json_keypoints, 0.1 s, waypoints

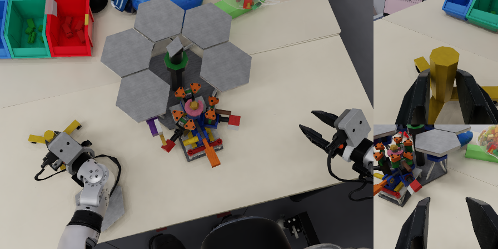R 265 -227 206, 77 51 -38, 55 -84 0, 37. L 387 323 77, 75 60 -26, 62 -79 -4, 23. Camera 83 70 929, 30 -7 -95, -22 -98 0
{"right": {"points": [172.1, -287.9, 251.2, 249.3, -203.0, 206.1, 280.6, -250.5, 206.0]}, "left": {"points": [296.6, 250.4, 107.9, 400.4, 305.8, 75.9, 373.7, 339.8, 77.4]}}

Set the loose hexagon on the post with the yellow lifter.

{"right": {"points": [171.8, -286.8, 251.4, 249.7, -202.9, 205.8, 280.4, -249.7, 206.4]}, "left": {"points": [237.6, 243.2, 120.4, 341.4, 295.9, 89.8, 330.9, 312.9, 90.1]}}
